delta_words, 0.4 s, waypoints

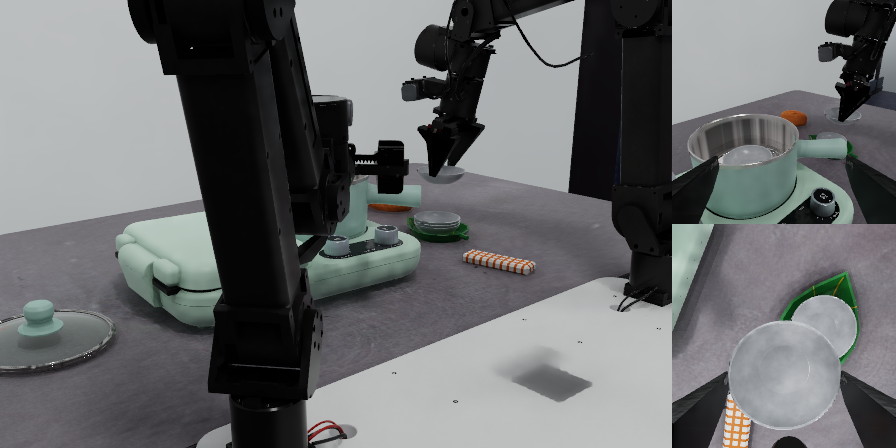R 173 228 1151, -19 98 11, 48 0 88, 78. L 4 167 887, 12 1 99, 99 0 -12, 87. Camera 361, 0 27 96, 100 0 0

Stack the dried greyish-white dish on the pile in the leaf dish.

R right 14 down 24 away 20 cw 15 close 12 L right 0 open 1
